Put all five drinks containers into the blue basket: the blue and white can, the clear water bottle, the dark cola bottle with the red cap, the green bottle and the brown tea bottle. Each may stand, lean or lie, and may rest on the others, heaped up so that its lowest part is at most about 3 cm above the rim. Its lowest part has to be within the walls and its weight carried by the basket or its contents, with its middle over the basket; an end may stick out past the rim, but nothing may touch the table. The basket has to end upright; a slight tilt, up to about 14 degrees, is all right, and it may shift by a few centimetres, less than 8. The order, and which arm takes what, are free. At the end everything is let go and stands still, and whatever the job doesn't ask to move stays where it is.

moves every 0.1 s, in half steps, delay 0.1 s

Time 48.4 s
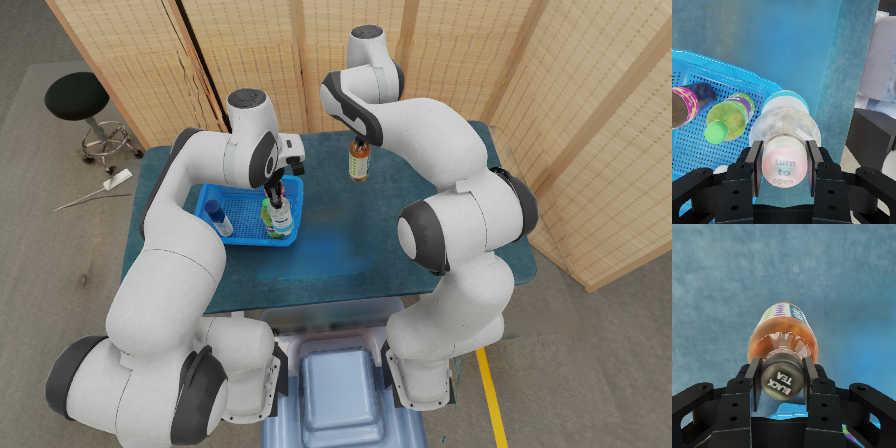C561 R518710438500600499505499400028e553630325 L463702381500600499526499403029e440631264

R498500504 L446452545500488500490
R498500504 L434456556498486500490
R498500504 L432464564498486500490
L431478570496486500490
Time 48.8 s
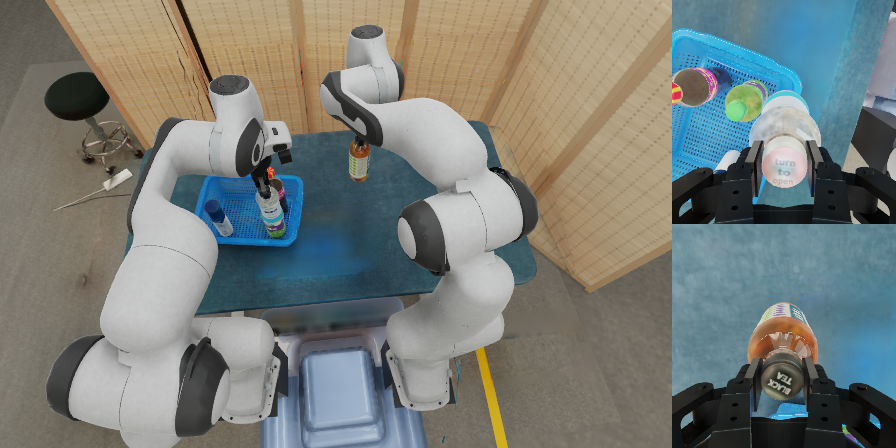C561 R518710438500600500505500400028e553630325 L455696386500600501532501405029e440630266

L433488574496488500490
L433496574496488500490
L431498576496488500490
L431498576496488500490
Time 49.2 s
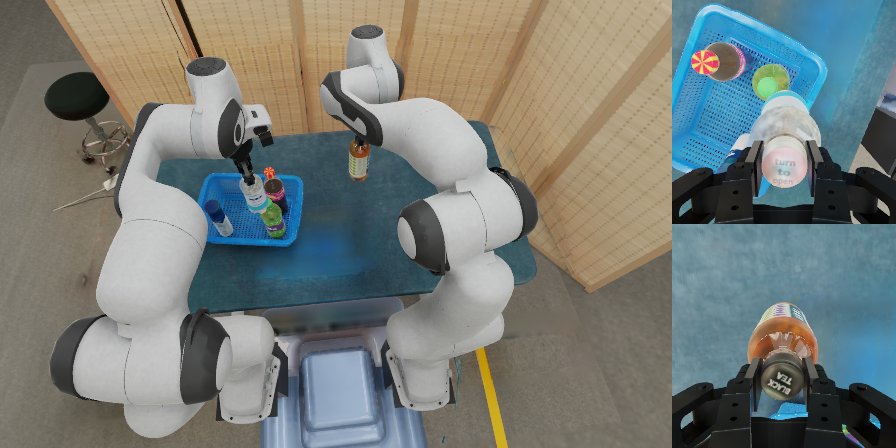C561 R518710438500600500505500400028e553630325 L444694394499600501540501408029e440628274

L430498578498486498490
L430498580498486498490
L430498580500486500490
L430500582500486500490
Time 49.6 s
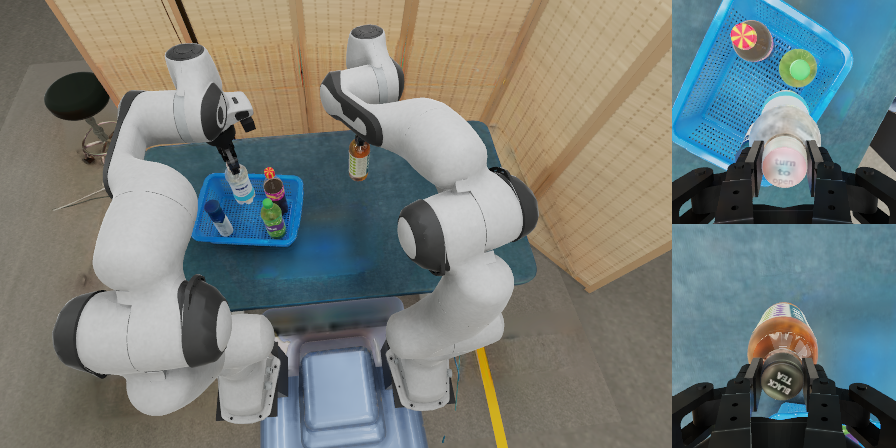C561 R518710438500600500505500400028e553630325 L432694403500600499547499412029e439626283

L432500584500486500490
L432500584502486500490
L430500586502486500490
L430506586502486500490
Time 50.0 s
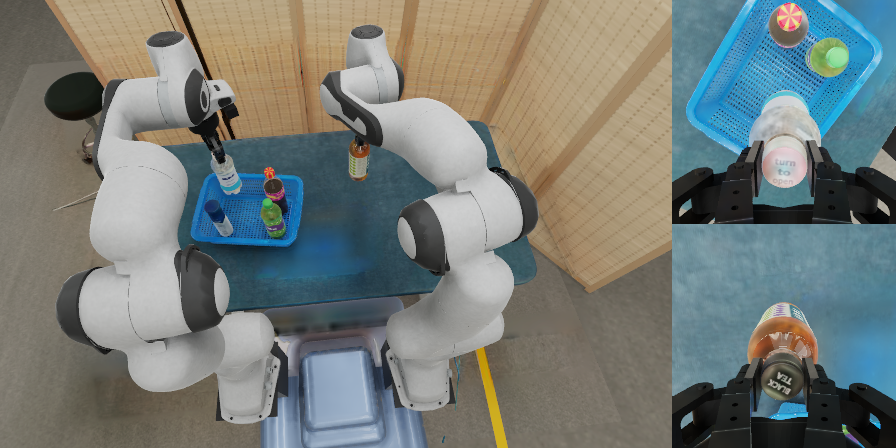C561 R518710438500600500505500400028e553630325 L422694412500600499553499415029e436626293

L430512586502486500490
L436530580502486500490
L443548575502486500490
L458568560500486500490
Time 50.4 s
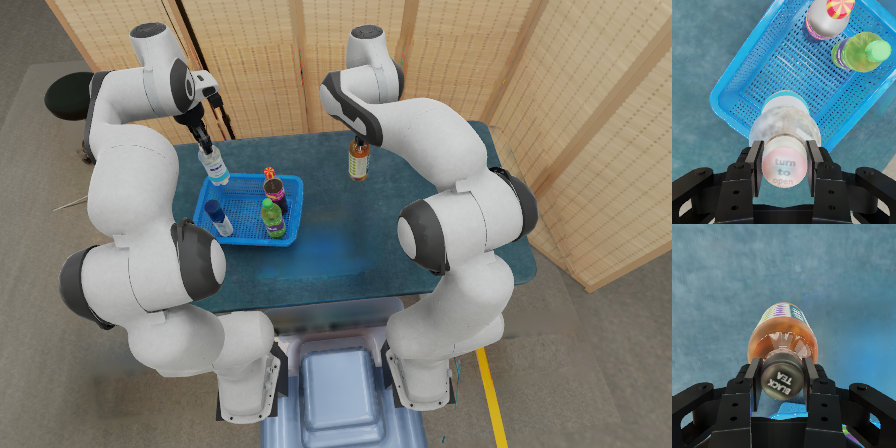C561 R518710438500600500505500400028e553630325 L411696421500600499559499419029e434626303

L471582550500486500490
L484590537502486500490
L494596526502486502490
L499598514504488502490
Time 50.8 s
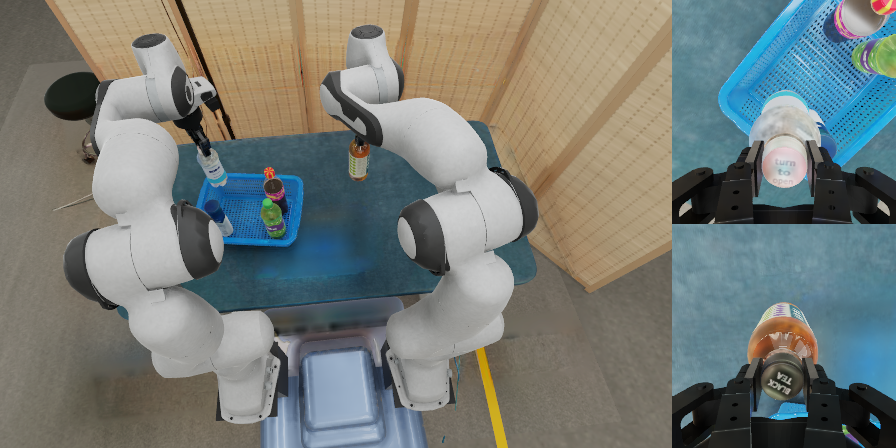C561 R518710438500600500505500400028e553630325 L406708426501600498564498423029e431628310

L501600508504488502490
L504598504504488502490
L504598504504490502490
L504600504502492500490
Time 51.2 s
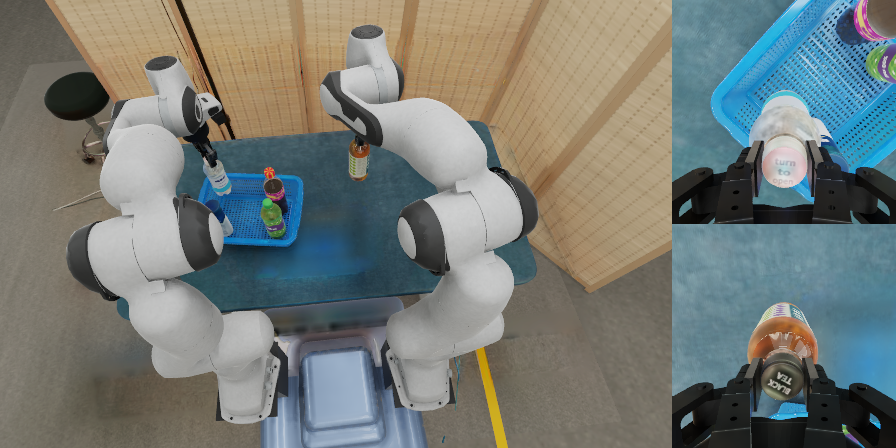C561 R518710438500600500505500400028e553630325 L406722427501600498568498427029e430629314

L504600504502492500490
L503596506504494500490
L503586506504496502490
L503572506
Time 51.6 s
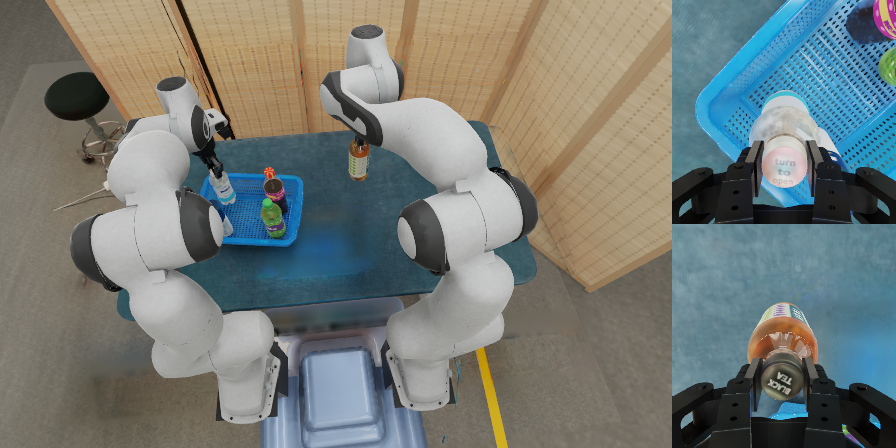C561 R518710439500600500505500400028e553630325 L406736427501600498570498428029e429630318

L503546506
L503538506
L503532506
L503532506
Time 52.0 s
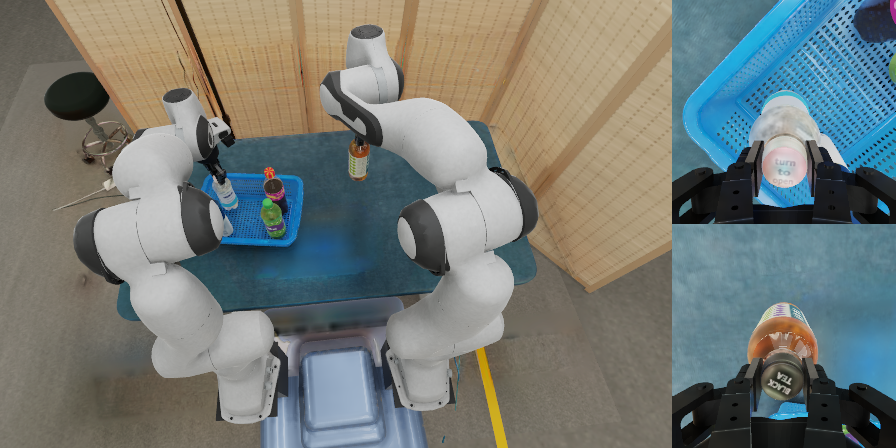C561 R518710439500600500505500400028e553630325 L406743427501600498570498428029e429631321

L504532504
L504530504
L504530504
L504528504
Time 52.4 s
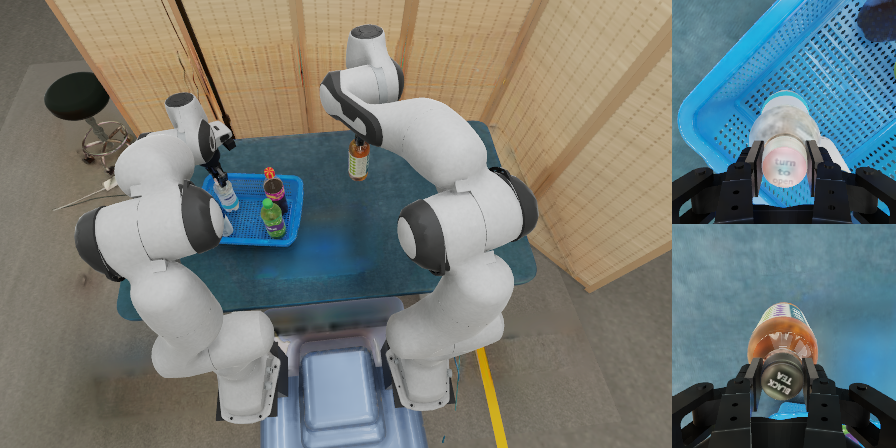C561 R518710439500600500505500400028e553630325 L406747427501600498570498428029e428632323

L504528504
L504522504
L504516504
L503512506
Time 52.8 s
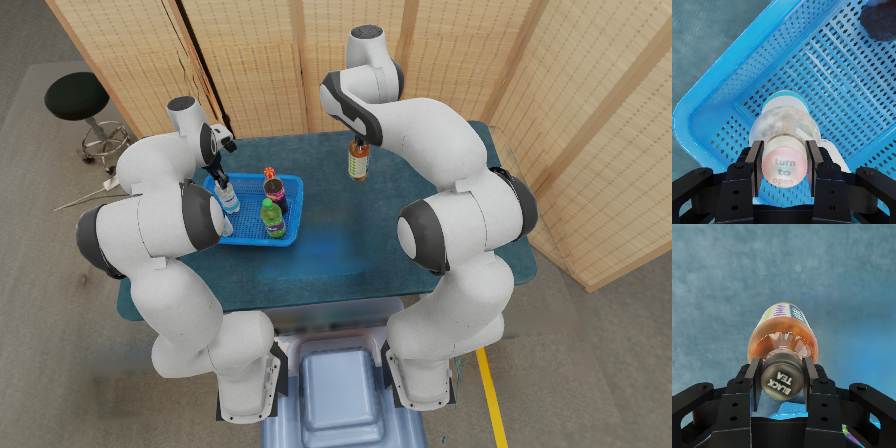C561 R518710439500600500505500400028e553630325 L406749427501600498570498428029e428632324

L503510506
L504508504
L504506502
hold
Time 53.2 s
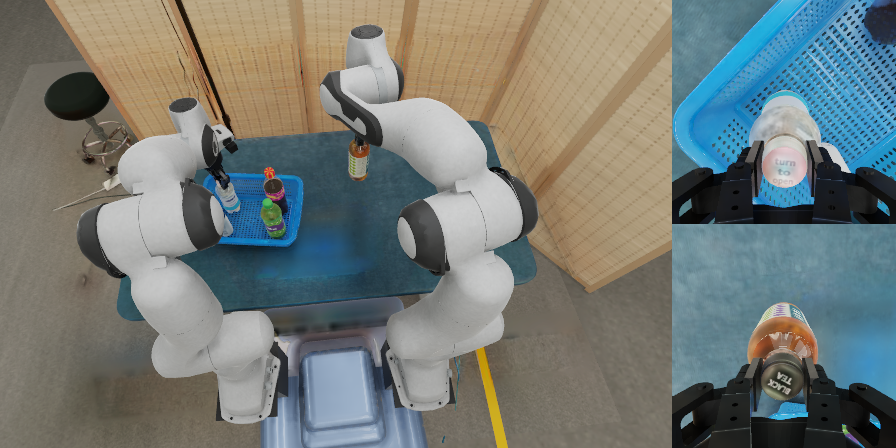C561 R518710439500600500505500400028e553630325 L406750428500600499570499429029e428633324

hold
hold
hold
R502474500 L498502500500500500532
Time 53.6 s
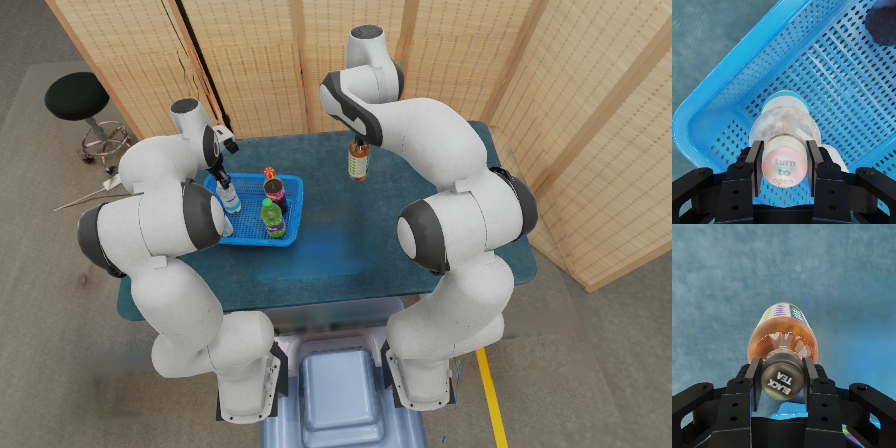C561 R518710439500600500505500400028e553630325 L407751428500600499570500429029e428633324

R502448500 L498506500500500500532
R493422493 L498506500500500500532
R485406487 L498506498500500498523
R478400480 L500506496498500498514
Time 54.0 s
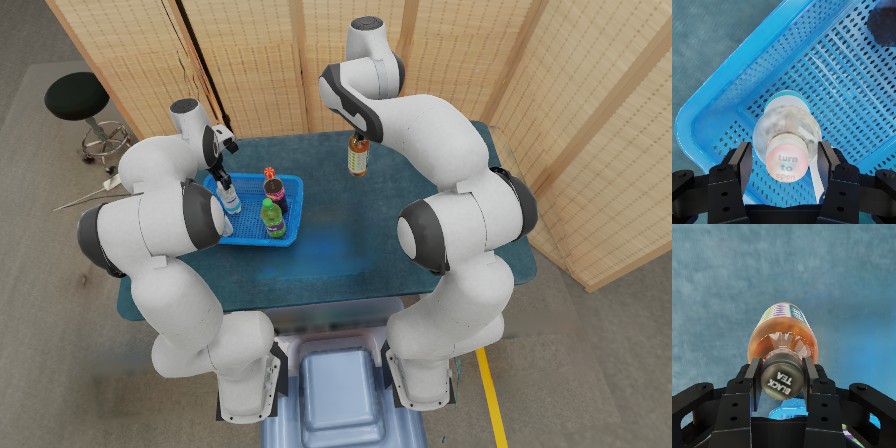C561 R517704440500600501505501400028e553630325 L406750428499600500571500429050e428633324

R459416466 L501490494498500498505
R444434457 L503472494
R432460451 L497442494
R428476449 L493418491
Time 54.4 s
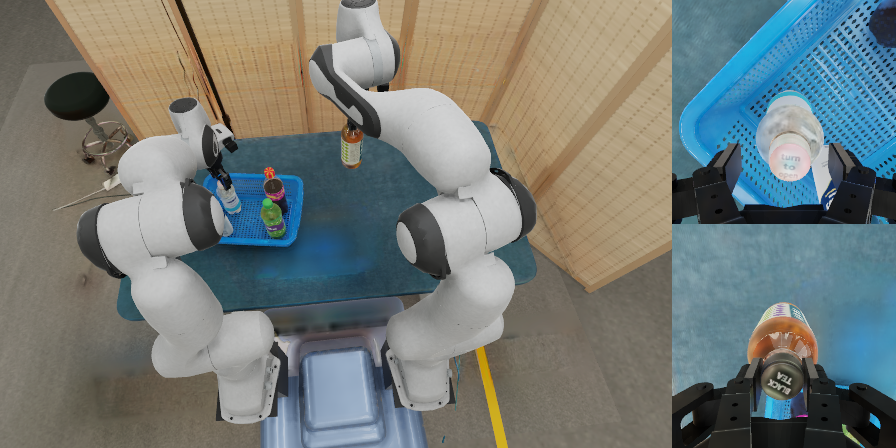C561 R510692437499600501505501400028e552629323 L406749429499600501571501429060e428632323

R448488457 L491424487
R450492457 L479422486496502498525
R450492457 L469426483494502497525
R463490462 L471446483494502497522
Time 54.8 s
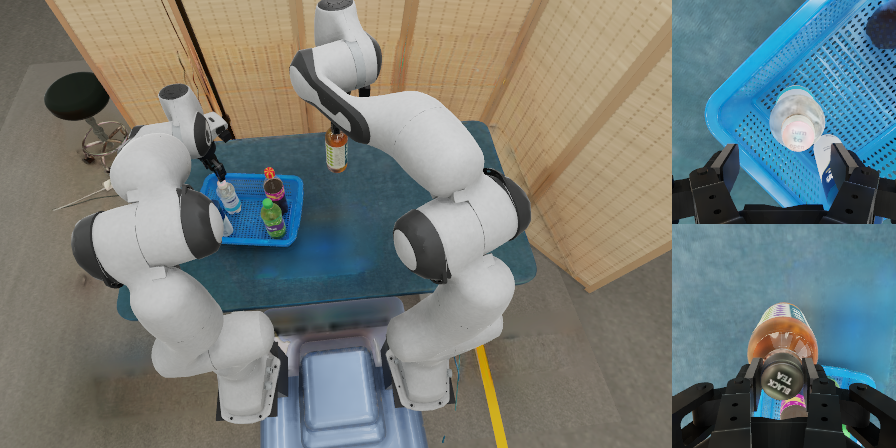C561 R499691432499600501505501400028e551629322 L404737429499600502572502430067e429630319

R454490457 L463450484494504497513
R446488455 L455452484494506497505
R434488450 L449450483492508495500
R427488447 L445446483492508495500
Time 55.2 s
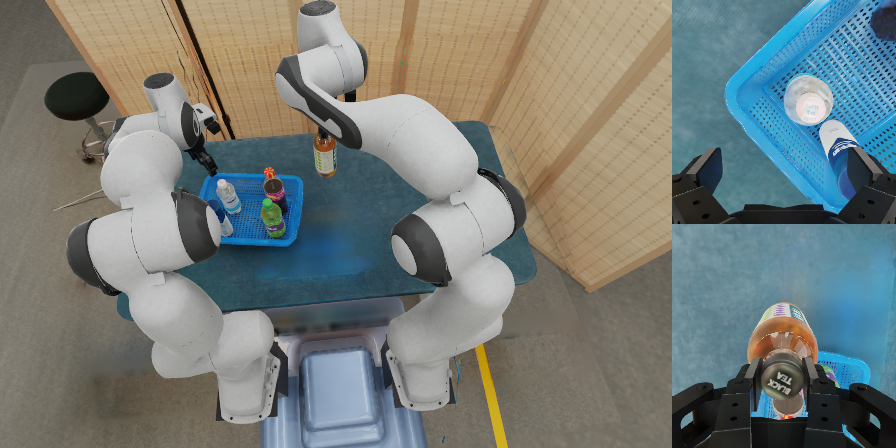C561 R491690427499600501505501400028e549629322 L398729428498600502573503431085e429630316

R425488447 L447446483494506495500
R426490449 L451448485494506495500
R428490451 L457452486494508495500
R428492455 L459454486494508495500
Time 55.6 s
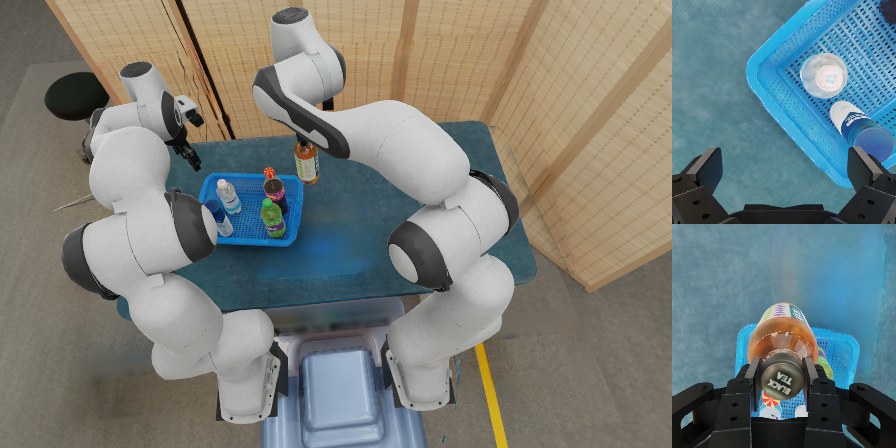C561 R478689420498600501505501400028e547629321 L389721427498600502573503432085e428629315

R426494459 L461458488494508495500
R425496463 L463460488494508495500
R423496469 L463462488494508495500
R422496475 L465464489494508495500
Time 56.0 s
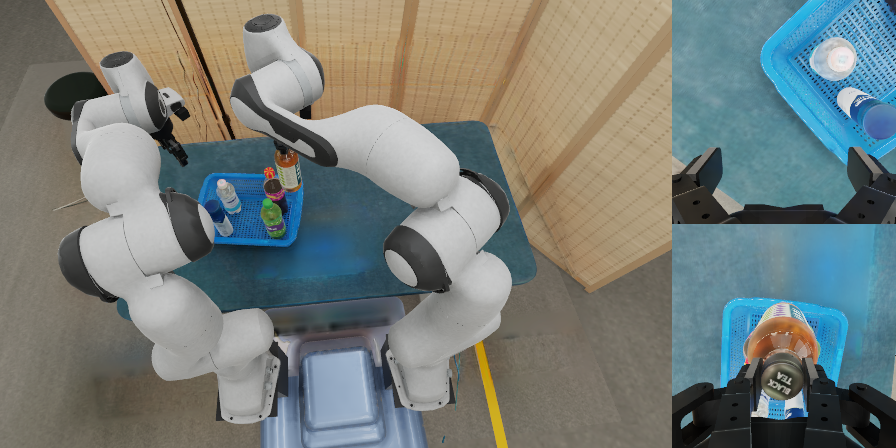C561 R465688412497600500505500400028e544630321 L382714427498600502573503431085e427629315

R419496486499500494490 L467468489494508495500
R418496494501500492490 L467470491494508495500
R417496508501500492490 L469474493495508493500
R414498516501502494490 L471476493495506493500
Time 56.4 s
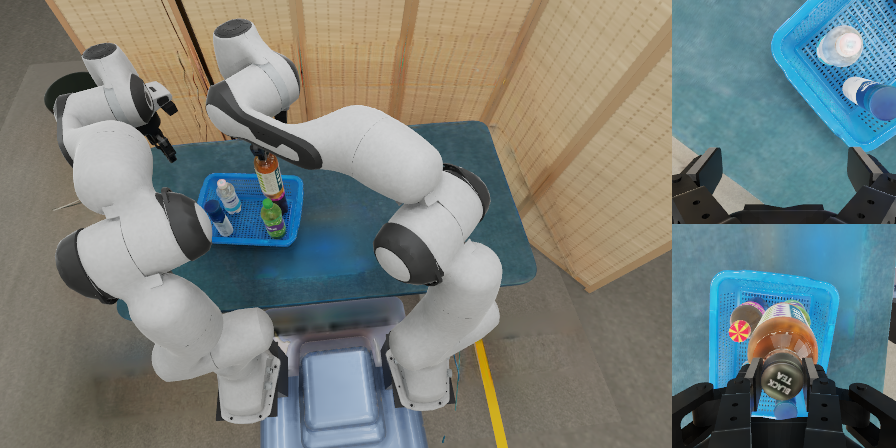C561 R452688408497600499505499400028e539633326 L376708426497600502573503431085e426629315

R413500528 L472480495495506493500
R414500536 L474484498495508493500
R416512542 L478488500495508493500
R417522544 L478490500495508493500
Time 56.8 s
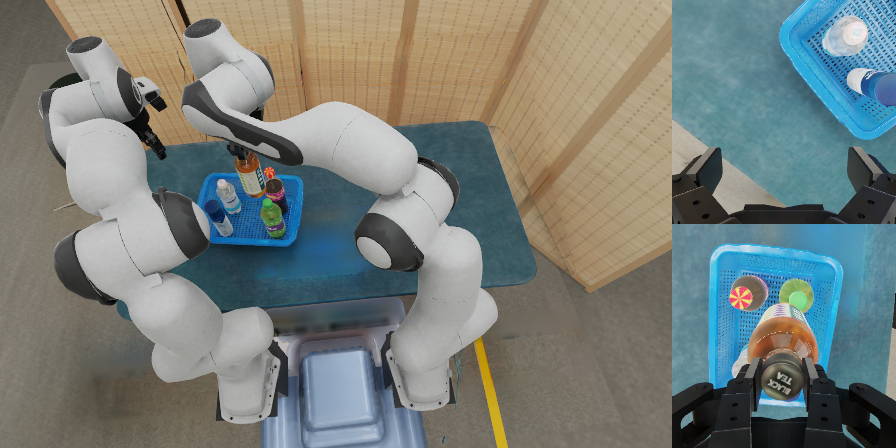C561 R439688409498600499505499400028e531639334 L372704425497600502573504432085e425629315

R430544540 L480490500495508493500
R442560535 L482492500495508493500
R465574527 L482492500495508493500
R482580522 L484494500495508493500
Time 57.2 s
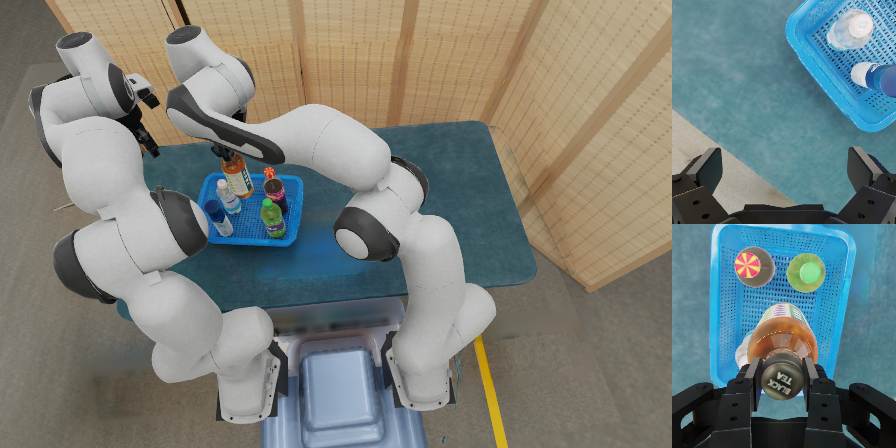C561 R428696413499600497505497400028e523647341 L368701424497600502573504432085e424630315

R492582517506500497490 L486494501495508493500
R501584514508500497490 L486496501495508491500
R509588509508500497490 L488496499495508491500
R513588507508500497490 L490498499495508491500
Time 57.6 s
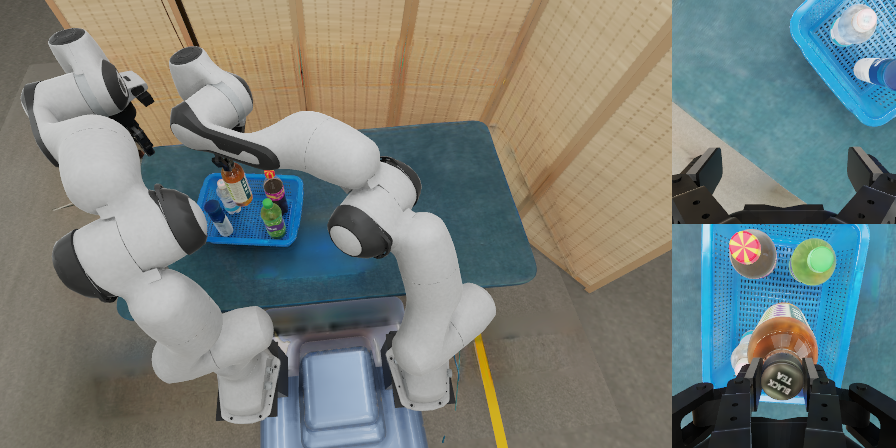C561 R424709414499600496505496400028e520651344 L365699424497600502573504431085e424630316

R518590506506500497490 L492500501495508491500
R520590506506500497490 L496500502495508491500
R519590508506500499490 L498502502495508491500
R517590508506500499490 L500504502495508491500
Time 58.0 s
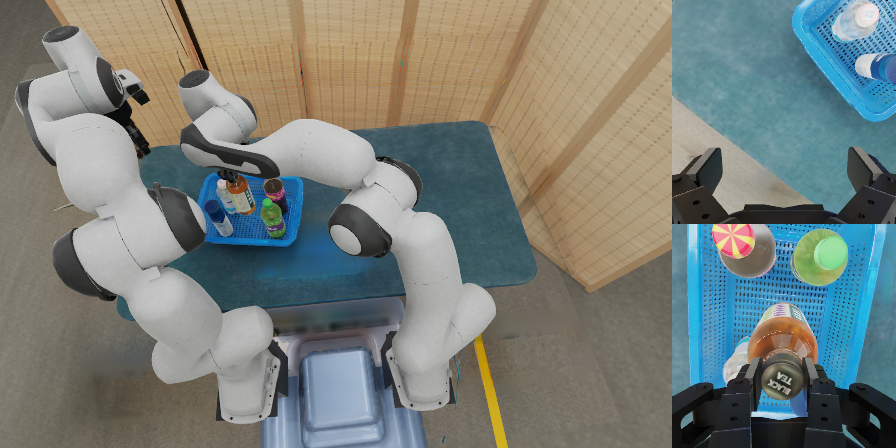C561 R424723414499600497504497400028e521651344 L364698424497600501573503431085e423631317

R517582508506500499490 L502506502497508492500
R516574505506498497490 L502506502497508492500
R516560505508498497490 L504506500497506492500
R513550507508498499490 L504506500497506492500
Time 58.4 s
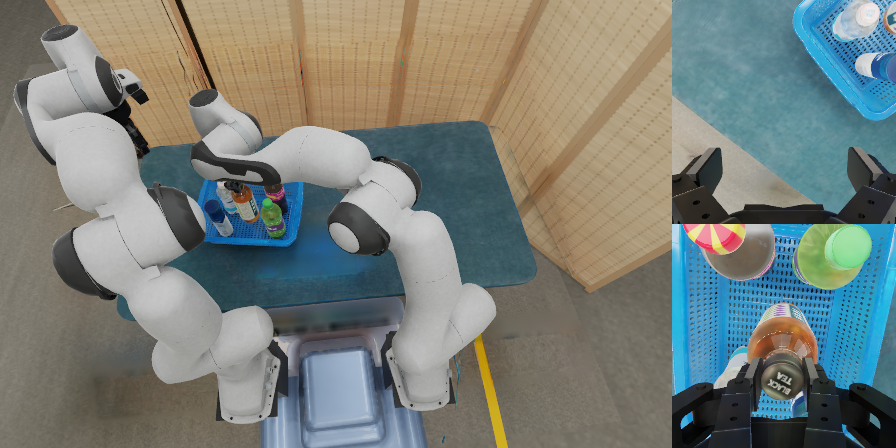C561 R425736414499600496504496400028e520652346 L363698424497600501572503431085e423631318

R513536507508498499490 L504506502497506492500
R513526507506500499490 L506504505499504494500
R513518507506500499490 L506502505
R511512507506498499490 L506500505
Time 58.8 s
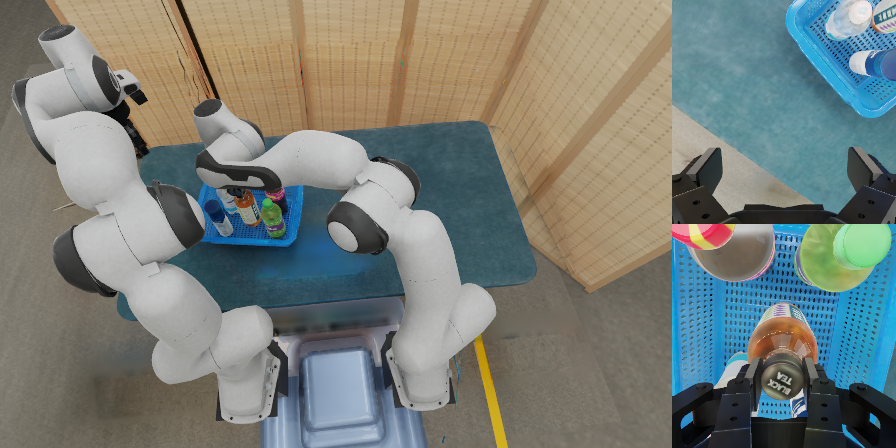C561 R425742414499600497504497400028e520653346 L363699424500600499571500429085e422631319

R511508507506498499532 L504498500
R511506507506498499532
R511504507506498499532
R514504505506498497524
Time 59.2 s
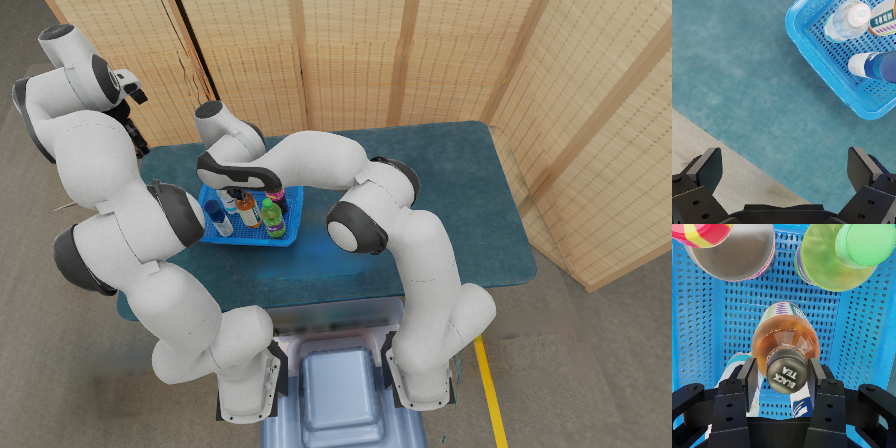C561 R425743414499600497504497400040e520653347 L363699424500600499570499429085e422632319

R514488505506498497515
R514472505506498497506
R516446503
R518430502
